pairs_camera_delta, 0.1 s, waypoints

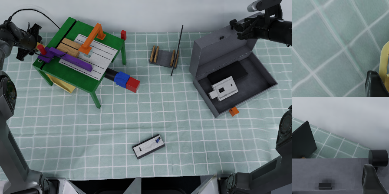R 309 -234 748, -37 -39 84, 89 -42 19, 34. L -431 -205 925, -3 -6 100, 50 -86 -4, 28. Camera 847, 3 -37 -93

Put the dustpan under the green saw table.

R: rotation rx=+0.1 ry=+0.0 rz=-0.3 grip=+1 | L: position x=+9 y=+2 z=-2 rotation rx=-0.4 ry=+1.2 rz=-0.3 grip=-3
